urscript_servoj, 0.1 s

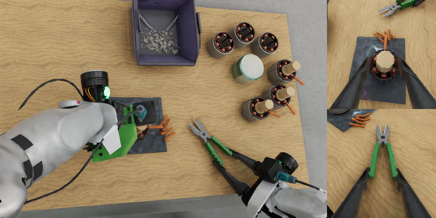R joints -23 -57 82 0 51 -15 -26, 198 -156 28, 69 55 -47, 62 -78 0, 34. L joints -67 30 -101 18 -50 -25 -2, 259 19 70, 5 -79 -62, -100 -6 0, 40. Camera 161 202 712, 18 -33 -93, -10 -94 32
servoj([-0.3975, -0.9869, 1.4297, 0.0063, 0.8930, -0.2560, -0.4476]) # right
rq_move(44) # right
servoj([-1.1623, 0.5250, -1.7654, 0.3187, -0.8720, -0.4296, -0.0399]) # left
rq_move(10) # left

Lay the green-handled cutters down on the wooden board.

servoj([-0.3947, -0.9824, 1.4286, 0.0264, 0.8949, -0.2446, -0.4593]) # right
rq_move(0) # right
servoj([-1.1717, 0.5486, -1.7627, 0.2861, -0.8789, -0.4294, -0.0304]) # left
rq_move(2) # left
